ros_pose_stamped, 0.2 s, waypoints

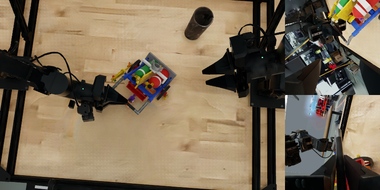R 94 -40 142, 15 98 -13, 20 -16 -97, 10. L 27 183 245, 21 -90 -39, 34 44 -83, 47. Camera 148 21 756, -12 -1 -99, -7 100 0
right_pose: {position: {x: 0.0943, y: -0.0403, z: 0.1415}, orientation: {x: -0.750, y: -0.028, z: -0.126, w: 0.649}}
right_gripper: {position: 0.0097}
left_pose: {position: {x: 0.0271, y: 0.1827, z: 0.2451}, orientation: {x: 0.088, y: 0.828, z: -0.522, w: 0.185}}
left_gripper: {position: 0.0473}

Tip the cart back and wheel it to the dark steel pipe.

right_pose: {position: {x: 0.0652, y: -0.0165, z: 0.1422}, orientation: {x: -0.748, y: -0.024, z: -0.122, w: 0.652}}
right_gripper: {position: 0.0000}
left_pose: {position: {x: 0.0272, y: 0.1826, z: 0.2454}, orientation: {x: 0.089, y: 0.828, z: -0.522, w: 0.185}}
left_gripper: {position: 0.0477}
